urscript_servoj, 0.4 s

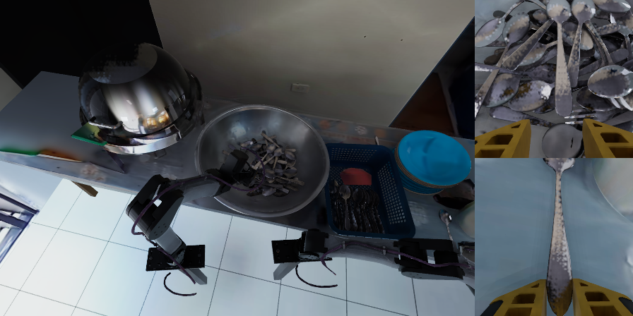R joints -108 155 130 -52 -50 -99, -52 -789 16, 69 -37 -62, -20 -92 32, 14. L joints -45 92 47 3 -4 -6, 307 -57 109, 57 -47 -67, -61 -79 3, 33. Camera -185 -3 961, 54 -1 -84, -5 -100 -2
servoj([-1.8900, 2.7135, 2.2622, -0.9021, -0.8809, -1.7240]) # right
rq_move(217) # right
servoj([-0.7791, 1.6003, 0.8181, 0.0487, -0.0667, -0.1066]) # left
rq_move(165) # left

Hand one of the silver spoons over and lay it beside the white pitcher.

servoj([-1.8892, 2.7101, 2.2743, -0.9059, -0.8731, -1.7356]) # right
rq_move(255) # right
rq_move(162) # left
